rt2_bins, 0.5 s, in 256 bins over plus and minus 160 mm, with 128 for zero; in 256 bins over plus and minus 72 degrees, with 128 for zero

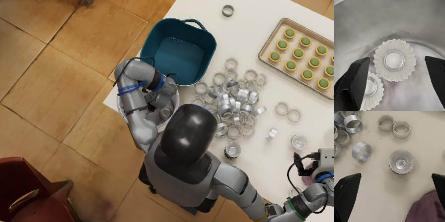R 220 -343 119, 67 41 -62, 47 -88 -7, 82. L 119 258 58, -13 59 -80, 98 22 1, 63. Camera -187 -41 1183, 29 15 -94, 47 -88 0

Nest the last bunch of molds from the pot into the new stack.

0 128 128 128 128 128 128 0 128 127 128 127 128 128 56
